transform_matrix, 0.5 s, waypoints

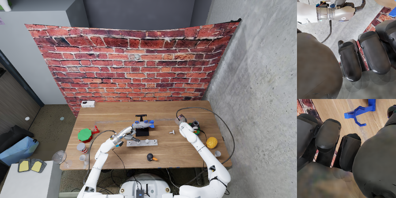R 640 -345 152, 19 -60 -78, -98 -19 -9, 63, tips -74 -128 230, -70 -206 230, -30 -140 134, -6 -137 140, 10 -146 127. L 477 19 277, -27 -92 -29, 96 -29 3, 92, tips -73 119 218, -76 230 216, -28 154 120, -7 157 116, 12 162 110. Camera -71 -41 1339, 65 0 -76, -2 -100 -1
right matrix: 0.091 -0.978 0.190 0.640 -0.778 -0.189 -0.599 -0.345 0.621 -0.093 -0.778 0.152; gripper: 0.063; thumb: -0.074 -0.128 0.230; index: -0.070 -0.206 0.230; middle: -0.030 -0.140 0.134; ring: -0.006 -0.137 0.140; little: 0.010 -0.146 0.127
left matrix: 0.111 0.955 -0.273 0.477 0.266 -0.294 -0.918 0.019 -0.958 0.030 -0.286 0.277; gripper: 0.092; thumb: -0.073 0.119 0.218; index: -0.076 0.230 0.216; middle: -0.028 0.154 0.120; ring: -0.007 0.157 0.116; little: 0.012 0.162 0.110

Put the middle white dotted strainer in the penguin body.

right matrix: -0.019 -1.000 0.004 0.632 -0.954 0.017 -0.299 -0.276 0.299 -0.009 -0.954 0.060; gripper: 0.061; thumb: -0.075 -0.127 0.230; middle: -0.030 -0.139 0.134
left matrix: 0.112 0.956 -0.272 0.477 0.264 -0.292 -0.919 0.019 -0.958 0.031 -0.285 0.277; gripper: 0.095; middle: -0.028 0.153 0.120
